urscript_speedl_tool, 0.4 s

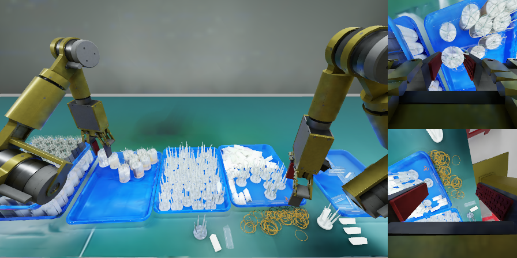R 256 392 329, 0 100 0, -33 0 -94, 83. L -333 423 531, 1 100 4, 97 0 -22, 40. Base. Camera 543, 0 52 85, 100 0 0

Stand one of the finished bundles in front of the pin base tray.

speedl(in_tool([0.000, 0.000, 0.000, 0.00, 0.00, 0.00]), a=5) # right
rq_move(0) # right
speedl(in_tool([0.007, 0.097, -0.069, -0.09, 0.22, 0.50]), a=5) # left
rq_move(147) # left
set_base([0.000, 0.000, 0.000])
